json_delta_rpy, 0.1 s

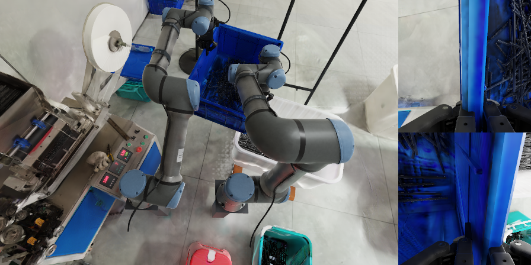R 450 -355 872, -19 -7 -98, -36 -92 13, 12. L 791 -76 901, -1 -6 -100, -37 -93 6, 6. Camera -197 -46 1778, 46 0 -89, 3 -100 2

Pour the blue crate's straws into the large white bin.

{"right": {"position": {"x": 0.6, "y": -3.0, "z": 2.0}, "rotation": {"roll": 0.0, "pitch": -0.1, "yaw": 0.1}, "grip": 0.00}, "left": {"position": {"x": 0.9, "y": -3.5, "z": 2.9}, "rotation": {"roll": 0.0, "pitch": -0.2, "yaw": -0.1}, "grip": 0.00}}
